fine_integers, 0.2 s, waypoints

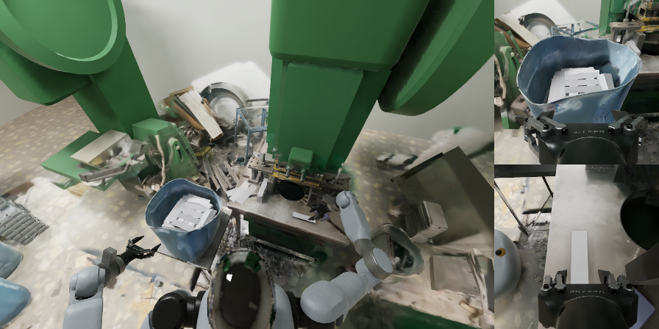R 553 -400 53, 15 45 -88, 95 -32 0, 56. L 297 469 283, 75 -28 -60, -36 -93 -2, 102. Camera -69 -19 1238, 67 2 -74, 1 -100 -2
55272,-39982,5286,-22769,-16282,-5750,5624,29682,46896,28254,26318,-5062,13267,10180

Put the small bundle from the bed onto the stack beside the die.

55295,-39873,5003,-22779,-16280,-5773,5585,29682,46896,28254,26318,-5062,13267,10180
